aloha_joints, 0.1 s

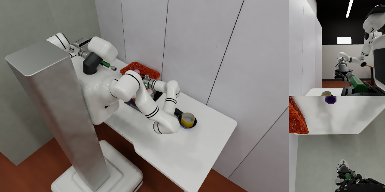R joints 12 95 -99 -100 -69 -74 -77, 233 9 295, -2 97 -23, -100 -3 -1, 12. L joints -17 -75 -44 -39 6 -113 134, 218 195 325, 0 -99 11, -100 0 -1, 28. Camera -392 -618 1027, 55 43 -72, 62 -79 0
[-0.290, -1.304, -0.762, -0.686, 0.113, -1.981, 2.336, 0.45, 0.203, 1.662, -1.722, -1.754, -1.196, -1.287, -1.336, 0.19]

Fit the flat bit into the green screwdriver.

[-0.290, -1.304, -0.762, -0.686, 0.113, -1.981, 2.336, 0.01, 0.125, 1.744, -1.706, -1.668, -1.086, -1.350, -1.487, 0.00]
